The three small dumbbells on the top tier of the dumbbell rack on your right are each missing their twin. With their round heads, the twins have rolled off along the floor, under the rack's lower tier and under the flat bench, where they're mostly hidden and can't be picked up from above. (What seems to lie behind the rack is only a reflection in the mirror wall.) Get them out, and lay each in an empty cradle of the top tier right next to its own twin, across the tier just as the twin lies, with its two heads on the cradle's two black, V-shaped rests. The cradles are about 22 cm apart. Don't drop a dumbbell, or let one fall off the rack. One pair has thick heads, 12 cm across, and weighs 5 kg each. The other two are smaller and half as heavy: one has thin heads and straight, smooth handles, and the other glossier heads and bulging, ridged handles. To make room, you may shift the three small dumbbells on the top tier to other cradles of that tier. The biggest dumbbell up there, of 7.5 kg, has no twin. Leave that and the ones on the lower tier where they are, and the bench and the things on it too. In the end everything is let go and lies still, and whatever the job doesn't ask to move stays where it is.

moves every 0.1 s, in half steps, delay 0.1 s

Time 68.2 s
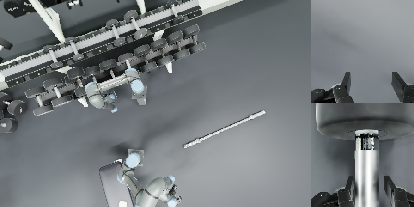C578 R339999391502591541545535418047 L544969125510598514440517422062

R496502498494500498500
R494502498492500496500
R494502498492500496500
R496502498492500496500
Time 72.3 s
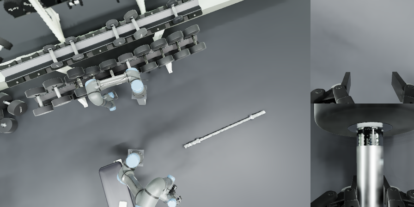C578 R341999391508595531547524415034 L544969125510598514440517422062

R486478501
R486478501
R486472501
R480468497
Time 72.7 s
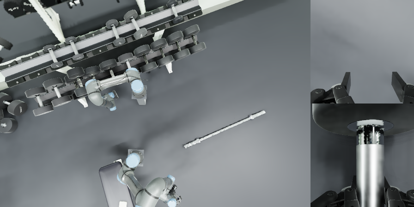C578 R341999391509595531547523415033 L544969125510598514440517422062

R478466497
R480460497500500504530
R500500500500500500530
R500500500500500500530
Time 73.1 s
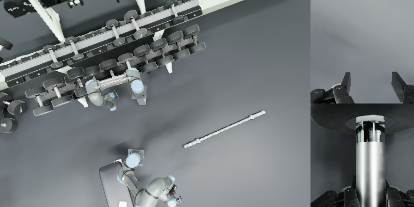C578 R343999392510595531547523415045 L544969125510598514440517422062

R492484498500500502517
R492486498
hold
hold
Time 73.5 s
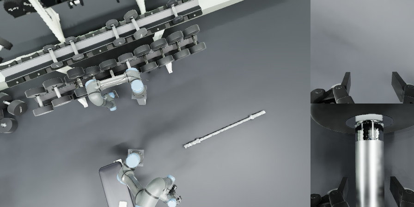C578 R342999391509595531547524415063 L544969125510598514440517422062

hold
R506488502500498502493
R510478502500498504493
R510474500500498504486
R504478498500500502492
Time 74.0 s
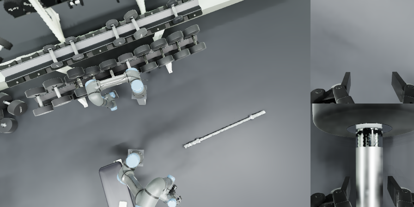C578 R344999392507595531547524415056 L544969125510598514440517422062

R502488500500500500488
R498494500500500500495
hold
hold
